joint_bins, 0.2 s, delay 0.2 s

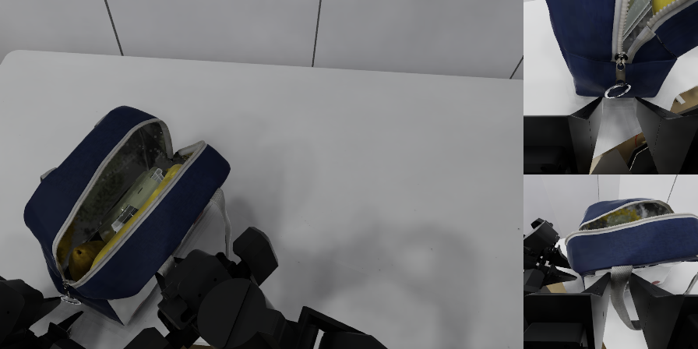R joints 73 82 38 23 21 7, 181 70 160, 60 72 -35, 78 -63 3, 17. L joints -28 7 9 -43 -2 -1, 164 227 52, 69 -33 -65, -44 -90 -1, 36. Camera -32 -49 673, 57 3 -82, 6 -100 0

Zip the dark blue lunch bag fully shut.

128 128 128 128 128 128 0 131 128 128 128 131 130 107
